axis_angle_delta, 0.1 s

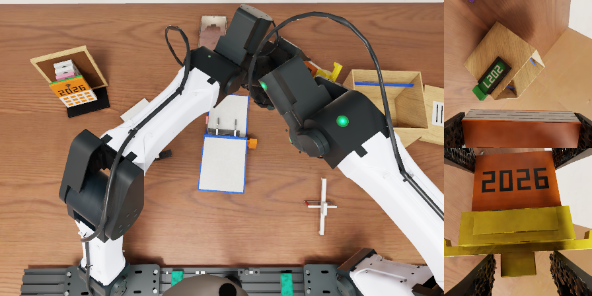R 310 -170 283, 61 -36 -70, 62 -33 71, 46. L 388 -127 231, 22 -78 -59, 62 -35 70, 80. Camera 3 20 883, 34 0 -94, 0 -100 0

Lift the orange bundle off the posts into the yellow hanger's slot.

right position: -0.3 0.3 0.4; rotation: 0.89 -0.13 -0.43 0.7; gripper: 4.7
left position: 0.3 0.2 0.0; rotation: 0.33 -0.47 0.82 0.4; gripper: 3.9
